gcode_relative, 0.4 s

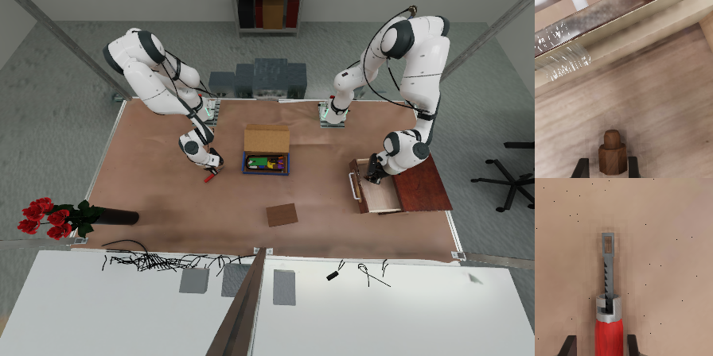R 477 -360 37, -1 -1 -100, 72 69 -2, 39. L 542 647 140, -1 -1 -100, -94 34 1, 30. Camera 854 35 1063, -31 -2 -95, -2 100 -1

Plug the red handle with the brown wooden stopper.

T1 G91 G1 X0.2 Y-0.5 Z-7.9 A0.0 B0.0 C0.0 S38.2
T2 G91 G1 X-0.7 Y-0.3 Z-8.4 A0.0 B0.0 C0.0 S30.6
